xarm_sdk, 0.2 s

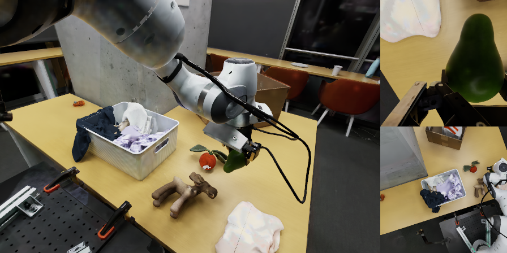R 687 -332 189, 18 -14 -97, 25 97 -9, 62. Camera 168 -435 621, 72 44 -54, 55 -83 6
arm.set_servo_cartesian([686.9, -332.1, 189.2, -174.7, 11.9, 166.8])
arm.set_gripper_position(592)

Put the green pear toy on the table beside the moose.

arm.set_servo_cartesian([712.3, -368.8, 101.2, -176.5, 14.5, 166.6])
arm.set_gripper_position(209)
